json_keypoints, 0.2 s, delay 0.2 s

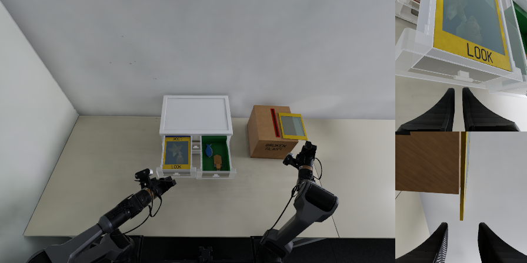R 418 -522 196, 94 -34 -8, 8 -1 100, 28. L 234 125 210, 67 -44 -60, 2 -80 60, 7. Camera -100 12 1055, 57 -1 -82, 1 -100 2
{"right": {"points": [305.6, -480.7, 205.4, 416.3, -521.3, 172.6, 420.0, -521.8, 220.1]}, "left": {"points": [154.1, 177.6, 283.0, 234.3, 114.4, 218.5, 233.7, 135.8, 202.4]}}

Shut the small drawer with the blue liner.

{"right": {"points": [305.6, -480.7, 205.3, 416.2, -521.3, 172.7, 419.9, -521.7, 219.6]}, "left": {"points": [150.3, 152.3, 265.8, 240.9, 119.7, 193.5, 244.7, 139.3, 192.1]}}
